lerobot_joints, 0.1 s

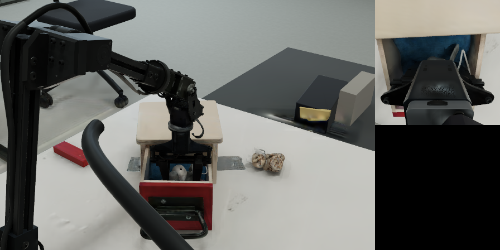R joints 5 13 17 1 57 -32, 324 31 68, 1 1 -100, 60 -80 0, 42. Camera -153 -352 512, 69 53 -49, 61 -79 0
{"j1.pos": 5.4, "j2.pos": 13.4, "j3.pos": 17.3, "j4.pos": 1.4, "j5.pos": 57.1, "j6.pos": -32.1, "grip.pos": 75}

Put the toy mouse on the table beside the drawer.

{"j1.pos": 5.4, "j2.pos": 12.8, "j3.pos": 16.7, "j4.pos": 1.3, "j5.pos": 58.3, "j6.pos": -31.6, "grip.pos": 62}
